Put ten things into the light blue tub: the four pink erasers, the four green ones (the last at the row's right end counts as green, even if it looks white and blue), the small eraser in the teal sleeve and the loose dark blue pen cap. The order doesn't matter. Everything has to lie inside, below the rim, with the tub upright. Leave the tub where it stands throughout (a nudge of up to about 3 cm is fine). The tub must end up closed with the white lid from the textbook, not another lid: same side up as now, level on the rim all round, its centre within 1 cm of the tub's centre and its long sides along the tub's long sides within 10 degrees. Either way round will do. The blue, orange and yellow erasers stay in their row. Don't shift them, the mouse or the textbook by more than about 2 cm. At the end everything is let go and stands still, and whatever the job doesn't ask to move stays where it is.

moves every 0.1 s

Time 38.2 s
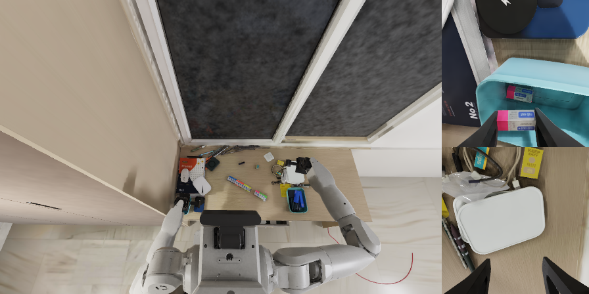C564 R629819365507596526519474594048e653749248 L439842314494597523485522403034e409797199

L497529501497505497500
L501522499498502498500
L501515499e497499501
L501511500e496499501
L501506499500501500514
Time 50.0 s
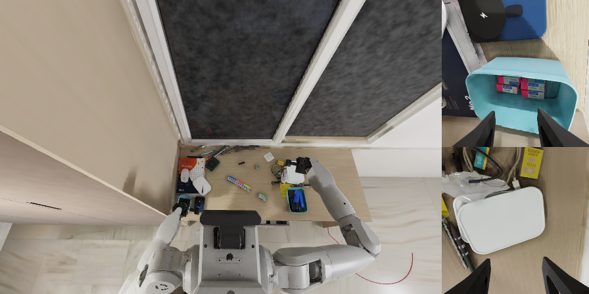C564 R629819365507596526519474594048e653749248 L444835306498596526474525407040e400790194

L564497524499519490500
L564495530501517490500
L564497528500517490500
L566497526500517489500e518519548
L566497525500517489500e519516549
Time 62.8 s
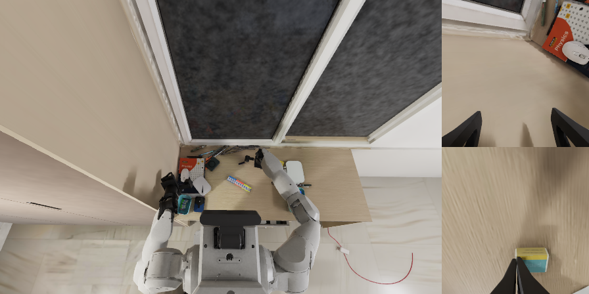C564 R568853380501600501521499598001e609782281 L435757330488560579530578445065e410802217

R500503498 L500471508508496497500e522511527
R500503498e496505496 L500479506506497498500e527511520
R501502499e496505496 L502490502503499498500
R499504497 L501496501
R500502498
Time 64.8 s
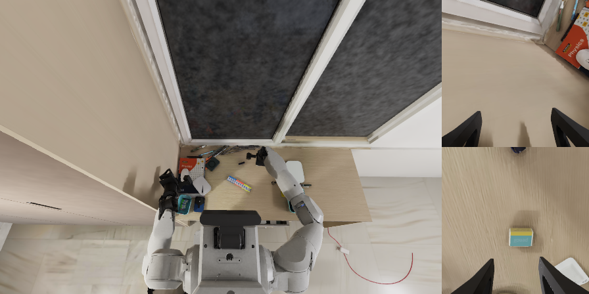C564 R569842382496600505517495598043e612780279 L435751332487555582534581452065e417805224

R501509505498501499500
R498508504499501499500
R497503503
R498500503
R500498503
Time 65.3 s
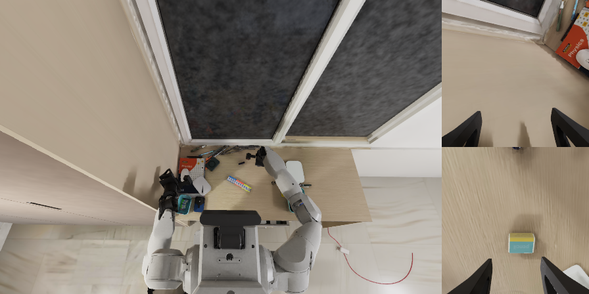C564 R568845382497600503518498598045e610781281 L435751332487555582534581452065e417805224

R500498502
R500498502
R501499502
R501499502
R500498502
R501509505499502499500
R503519508497503498500
R501521507498502498500
R496517505499501499500
R497512503
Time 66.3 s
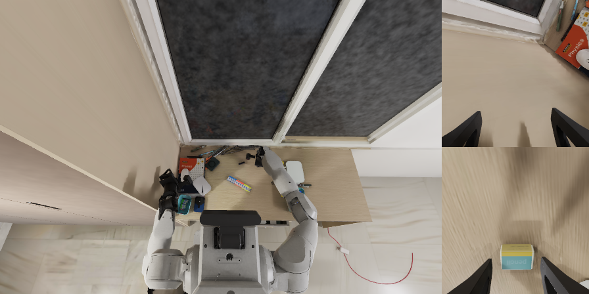C564 R569853384499600499521501598045e606782283 L435751332487555583534581452065e417805224

R499510503
R500505502500500499494
R500501501500501499494
R499499502500501500488
R499499503501500500488
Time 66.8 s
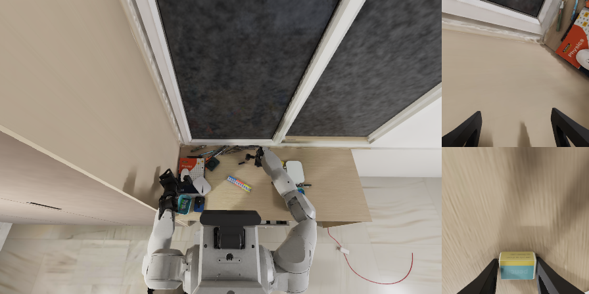C564 R570856384500600498521502598033e605782284 L435751332487555583534581452065e417805224

R499499503501500500488
R500499503501500500488
R499499503501500500494
R499499503501500500494
R500499503501500500494
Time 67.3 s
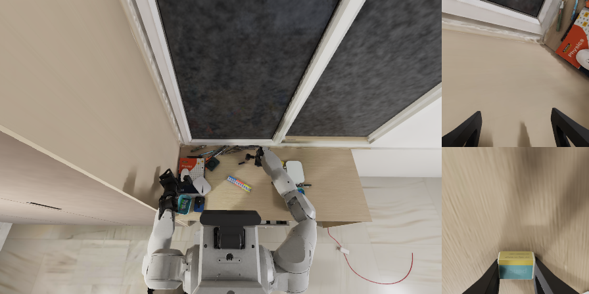C564 R570856384500600498521502598030e605782284 L435751332487555583534581452065e417805224

R500499503501500500504
R499499503
R499499502
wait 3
R499486500
R498472499
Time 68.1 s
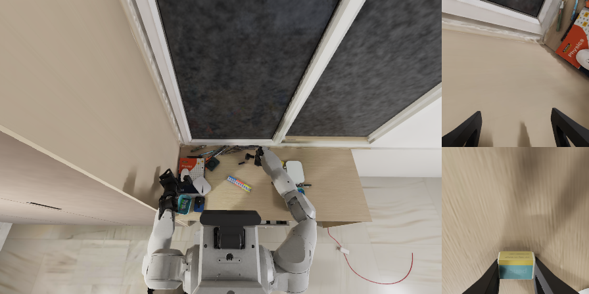C564 R568853384500600499521501598030e605782284 L435751332487555583534581452065e417805224

R483468491502494502500
R473474482504488503500
R459483469505483505500
R450490461505480506500
R445496454505479506500
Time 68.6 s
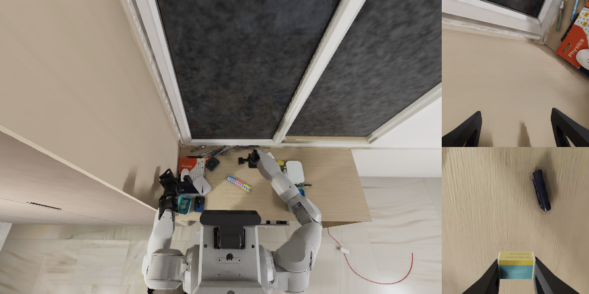C564 R550840375492599507496492600030e611782279 L435751332487555583534581452065e417805224

R444493457505479506500
R445489460506479506500
R446488462506479506500
R445489462506479506500
R444489464506480506500
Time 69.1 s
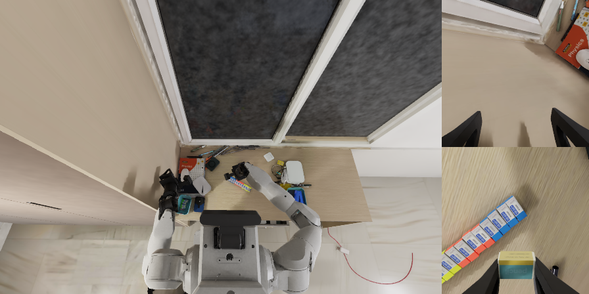C564 R524836357480597511464482592030e611785273 L435751332487555583534581452065e417805224

R442491464506481505500
R439492463505481504500
R438494464503482502500
R438493468503484500500
R437494470503485499500
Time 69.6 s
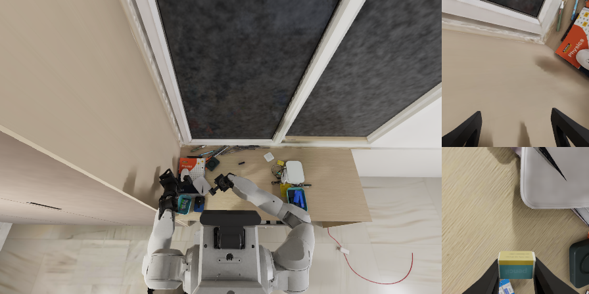C564 R492835337472596510436474573030e599791275 L435751332487555583534581452065e417805224

R435491472503485499500
R435493473503485499500
R436494474503486499500
R438495473502486499500
R437496471502485498500
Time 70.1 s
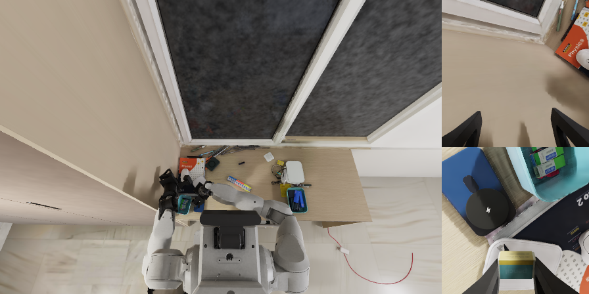C564 R461834323472596507419473553030e578794282 L435751332487555583534581452065e417805224

R445496476502487498500
R452495481502490499500
R466496485502493500500
R476498491501494499500
R484500494501496499500
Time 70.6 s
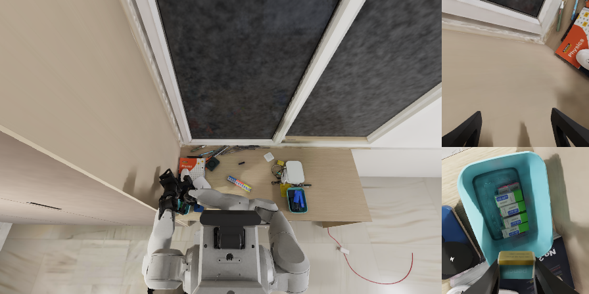C564 R442833314473596505412473538030e562794286 L435751332487555583534581452065e417805224

R488500496501497499500
R493499497
R497499499e498497505
Re501497505
R502501502
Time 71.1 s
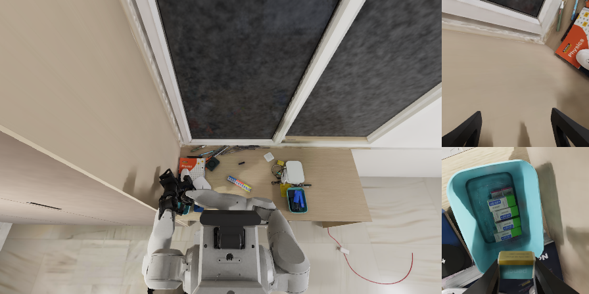C564 R439832314473596506411473535030e559793287 L435751332487555583534581452065e417805224

R502501501
R502501501
R502501501
hold
R498512499500498497500
R495523497500495494500
R494526497500494494500
R491520496500495497500
